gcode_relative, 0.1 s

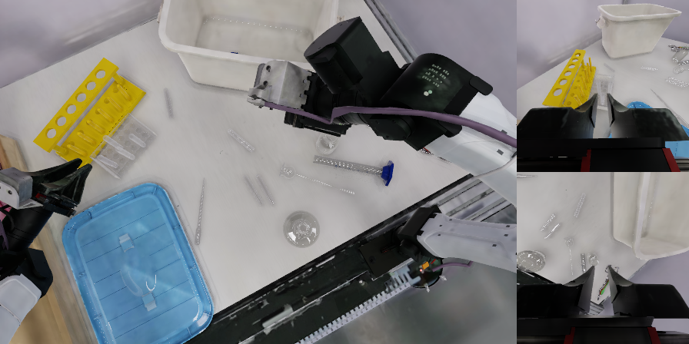R 294 -217 204, 49 19 -85, 73 -62 28, 27. L 434 215 125, 58 -81 -9, -81 -58 2, 23. Camera 141 -27 741, 19 -9 -98, -47 -88 -1

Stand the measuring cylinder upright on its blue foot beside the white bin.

T1 G91 G1 X-9.0 Y-5.6 Z-7.0 A-2.7 B0.7 C-0.9 S28.3
T2 G91 G1 X0.1 Y0.0 Z0.4 A0.0 B0.0 C0.0 S22.6
